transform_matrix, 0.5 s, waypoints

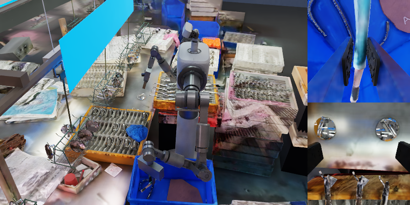R 392 -421 299, 25 1 -97, -1 -100 -2, 94. L 195 527 174, -5 -4 -100, -85 53 2, 16. Camera 36 1616 1520, 11 -82 -56, -99 -14 0
right matrix: 0.967 -0.015 0.253 0.392 -0.019 -1.000 0.014 -0.421 0.252 -0.018 -0.967 0.299; gripper: 0.094
left matrix: -0.524 -0.850 -0.052 0.195 -0.849 0.527 -0.042 0.527 0.063 0.022 -0.998 0.174; gripper: 0.016

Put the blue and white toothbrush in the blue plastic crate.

right matrix: 0.968 -0.016 0.252 0.392 -0.020 -1.000 0.014 -0.421 0.252 -0.019 -0.968 0.299
left matrix: -0.311 -0.935 -0.173 0.158 -0.935 0.333 -0.121 0.501 0.170 0.124 -0.978 0.062; gripper: 0.000
